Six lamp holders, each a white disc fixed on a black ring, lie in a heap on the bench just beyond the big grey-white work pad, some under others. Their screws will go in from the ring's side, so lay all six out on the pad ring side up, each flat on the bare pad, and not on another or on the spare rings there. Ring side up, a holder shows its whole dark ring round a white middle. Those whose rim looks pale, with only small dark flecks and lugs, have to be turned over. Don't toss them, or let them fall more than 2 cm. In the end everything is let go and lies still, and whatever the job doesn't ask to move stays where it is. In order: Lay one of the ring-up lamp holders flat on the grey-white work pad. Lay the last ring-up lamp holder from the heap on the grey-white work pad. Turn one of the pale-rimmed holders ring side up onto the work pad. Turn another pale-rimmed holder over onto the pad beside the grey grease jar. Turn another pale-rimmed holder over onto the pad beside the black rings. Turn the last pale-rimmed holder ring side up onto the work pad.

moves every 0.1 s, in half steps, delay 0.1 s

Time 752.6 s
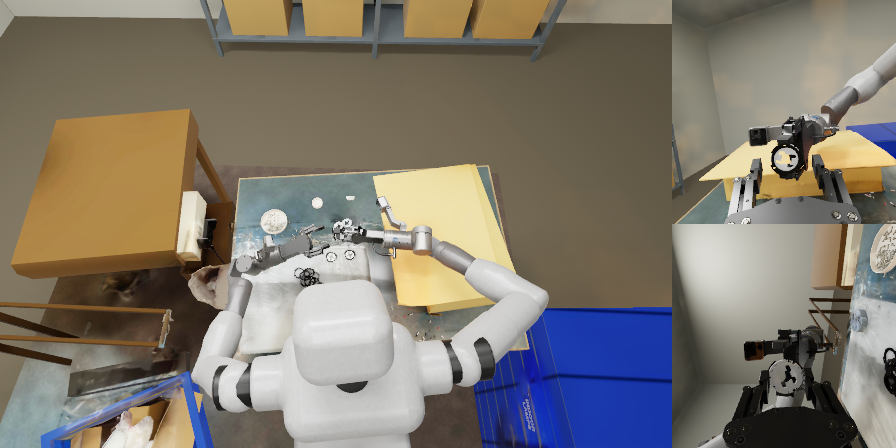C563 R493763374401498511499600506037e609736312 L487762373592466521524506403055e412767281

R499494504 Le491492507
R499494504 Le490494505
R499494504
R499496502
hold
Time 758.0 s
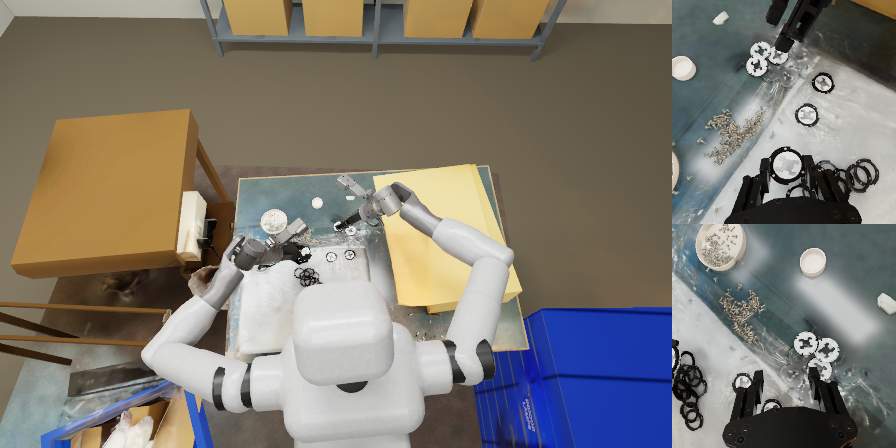C563 R498799400454587519567519572050e588724335 L467802376549581533563494423037e391745289

R494530521520488469500 L484534509484490528490
R495530520517490470500 L485536507484492528490
R495518509509494482500 L491520507490494516490
R495512502506496489500 L498516506497498508490
R502512507506496489500 L494524504497498508490
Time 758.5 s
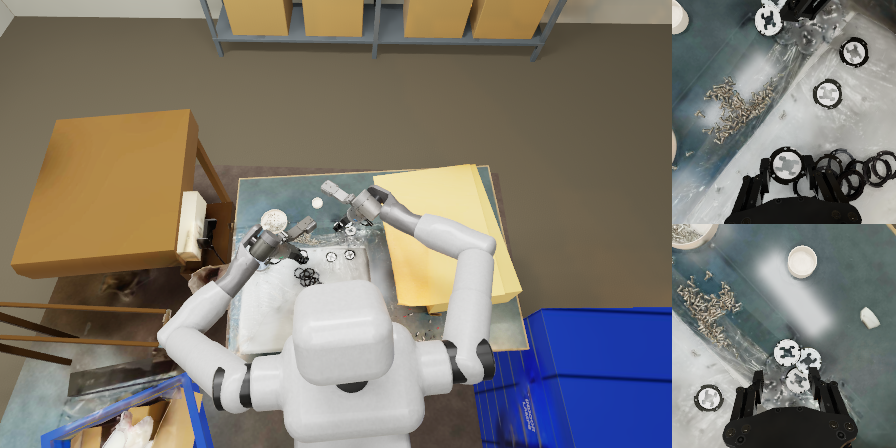C563 R498804405470591528564497577050e579722340 L464809376532591526569497427037e396747298

R497512501506496489500e481482510 L496526501496498505490
R499508502505496491500e483480511 L494518504499498504490
R501504504505496491500 L497514503499498504490
R499506504502498494500 L499514502e499486515
R497508501502498494500 L497514501499500504490e496482516
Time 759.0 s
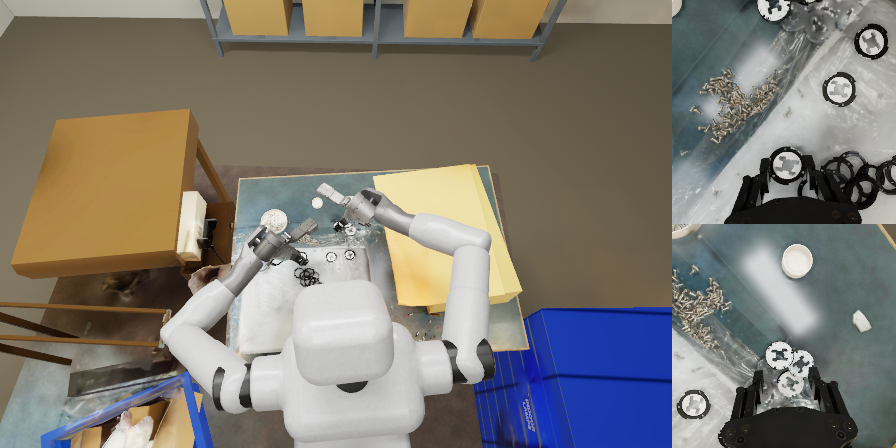C563 R498806406476592532561489578050e576719341 L464814376528593525570498428037e397747299

R499508502503498492500 L489512507500500506490
R498506499502498494500e487484508 L496510505
R498504499e492484506 L501504504
R503500503
hold
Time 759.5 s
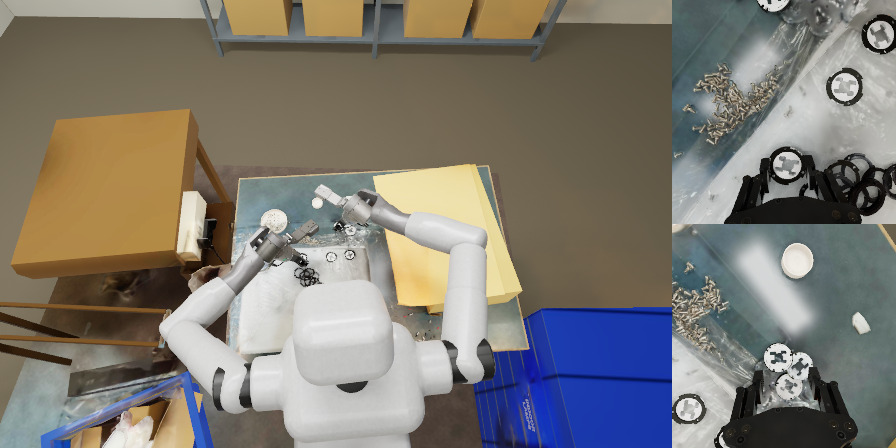C563 R498807407479592533560485578050e573718342 L463817376526594524570499428037e397745301

hold
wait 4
R493510502 L498500499499500502514
R488522504497498501500 L498500499500500500511
R486544503 L500496500500500500508
R492556504496500501500 L499494497
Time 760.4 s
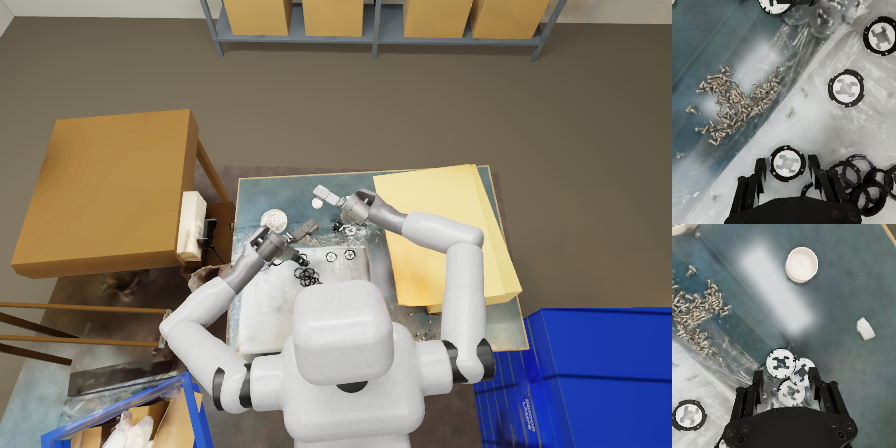C563 R496810408478592533559486579050e571719343 L463817377525594524570499429047e397744302

R494542498 L501494498e492478512
R500524500 L502480501e486470514
R502514501 L494470504
R503514497 L499470504
R501510498 L499480502
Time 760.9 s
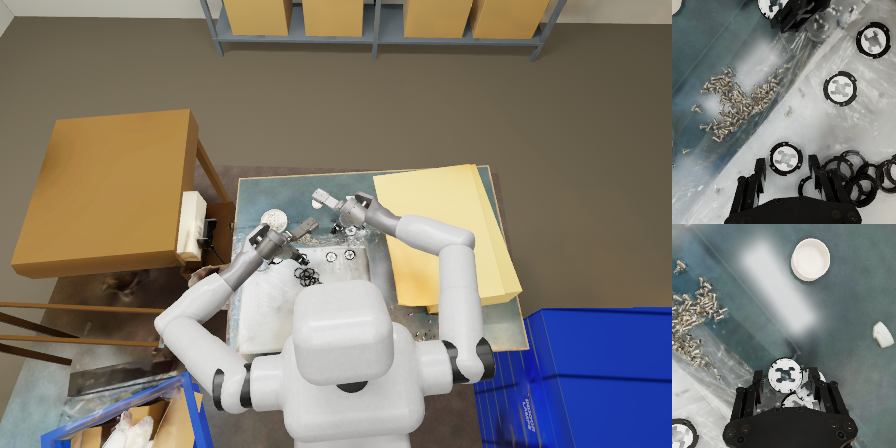C563 R495817408478593531559487580050e567722343 L463812377525594524570499428047e395740303

R501510498 L500482500e490474509
R501508498 L498484499e488468510
R501508496 L494484504
R501506498 L497484501
R501506498 L498484499
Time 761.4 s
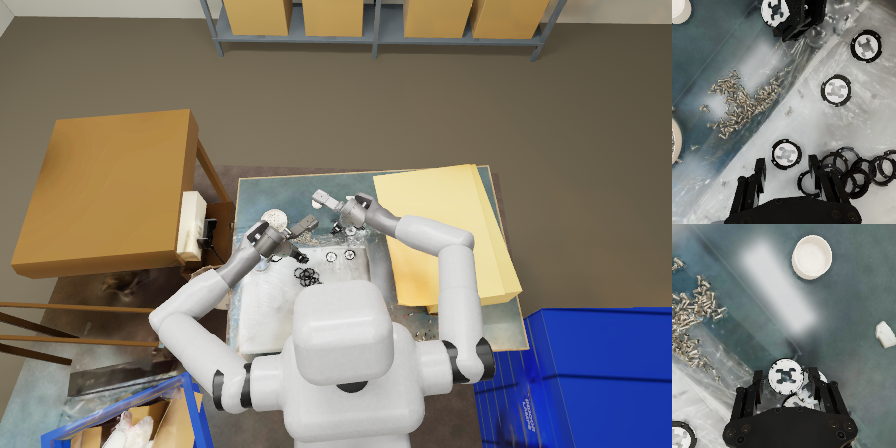C563 R495818408478593531559487580050e567722343 L463809377525594524570499429047e394736305

R501506498 L499484502e490470509
R501506498498500499479 L500490500e492472510
R501504498500500500479 L495496502
R502502501500500500487
R503502499500500500493
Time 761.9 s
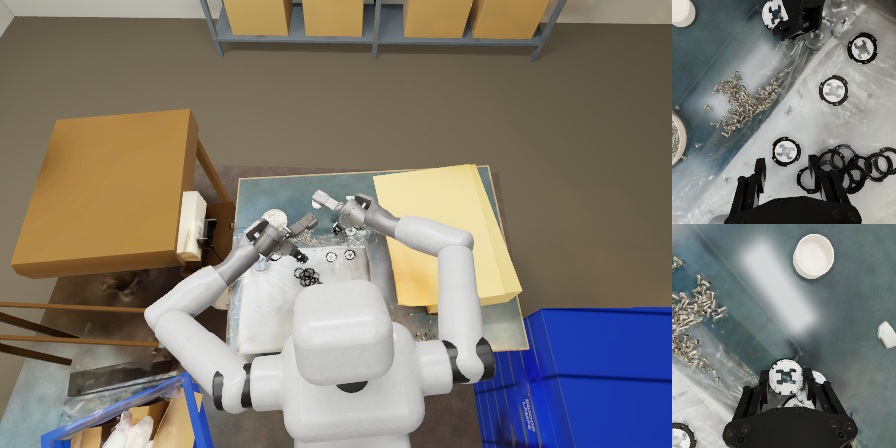C563 R495818408478593531559488580037e566723343 L463806377525594524570499429047e393733306

R502502501500502500493
R503502499500502500493
R503500499
Re497492503
Re495492502
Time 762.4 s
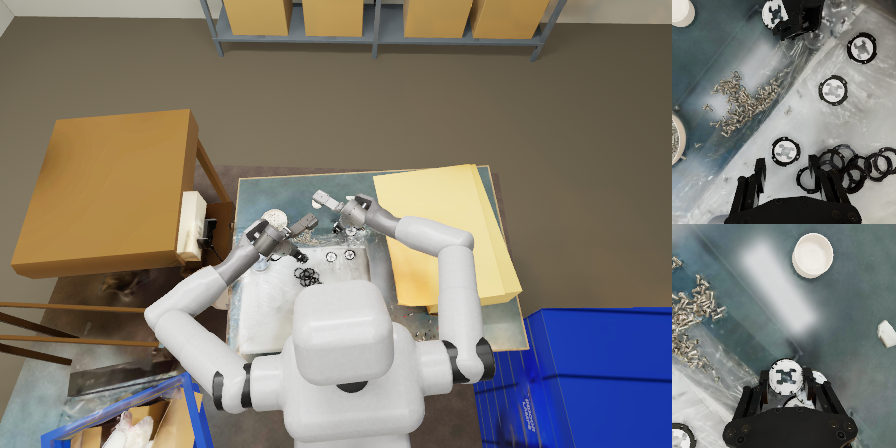C563 R495818408478593531560488579037e567723342 L463806377525594524570499429047e393733306

hold
hold
hold
hold
hold
R496478499 L500494500502500494500
